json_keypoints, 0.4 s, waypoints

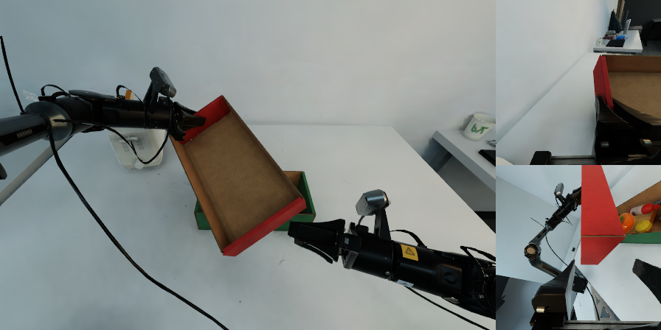R 193 -66 188, 38 91 -16, 34 -30 -89, 99. L 473 141 242, 49 -79 -37, -87 -47 -15, 8. Camera 15 32 512, 73 -2 -68, -1 -100 2
{"right": {"points": [147.5, -175.0, 206.4, 173.0, -48.0, 240.6, 213.9, -83.5, 134.4]}, "left": {"points": [413.8, 236.0, 285.8, 460.7, 134.8, 239.4, 485.3, 148.2, 243.6]}}

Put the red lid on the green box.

{"right": {"points": [152.2, -149.5, 212.2, 179.4, -23.3, 244.6, 218.7, -57.9, 142.3]}, "left": {"points": [414.9, 236.0, 282.1, 464.8, 136.3, 236.5, 482.2, 145.9, 239.0]}}
